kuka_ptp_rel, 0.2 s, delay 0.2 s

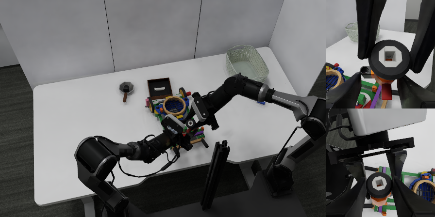R joints 45 81 -66 28 56 -77, 181 -8 242, 1 59 -81, 94 27 20, 35. L joints -52 80 -22 5 -35 3, 197 -5 187, 48 -81 -32, -87 -49 -7, 48. Camera -433 230 1231, 57 -12 -81, -21 -98 0

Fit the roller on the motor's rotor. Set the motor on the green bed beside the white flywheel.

R: PTP_REL {A1 -0.37, A2 -0.02, A3 0.88, A4 0.41, A5 -0.61, A6 -0.90}
R: GRIP(0.0)
L: GRIP(4.2)
